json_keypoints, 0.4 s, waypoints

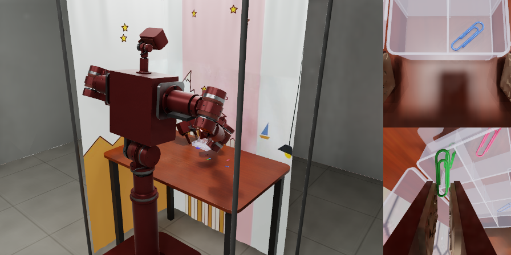R 555 26 57, 39 34 -85, -81 57 -14, 6. L 559 160 21, -2 -53 -85, -100 9 -3, 64. Camera -1024 -1142 861, 72 60 -34, 64 -77 0
{"right": {"points": [508.4, -15.8, 159.1, 565.9, 18.0, 58.4, 544.6, 33.1, 54.8]}, "left": {"points": [561.6, 224.1, 122.7, 517.3, 164.1, 19.7, 600.8, 156.7, 22.3]}}

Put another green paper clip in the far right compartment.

{"right": {"points": [512.0, -4.6, 147.5, 571.0, 30.9, 48.5, 552.5, 45.0, 45.3]}, "left": {"points": [561.3, 223.9, 122.6, 523.3, 163.4, 19.8, 594.3, 157.1, 22.0]}}
